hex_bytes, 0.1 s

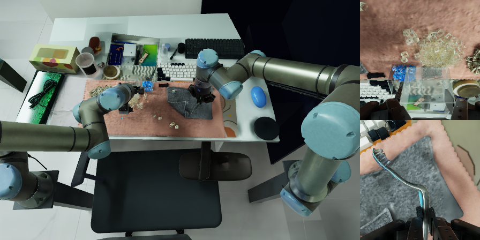R 99 963 535, 0 100 -1, 87 0 -50, 11. L -221 919 581, 3 77 64, -100 0 5, 64. Camera 1031, 0 91 41, 100 0 0

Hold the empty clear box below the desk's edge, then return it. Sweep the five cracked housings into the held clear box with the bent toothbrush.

77E7667F58127DF976FFD91278774D7F38027F780D
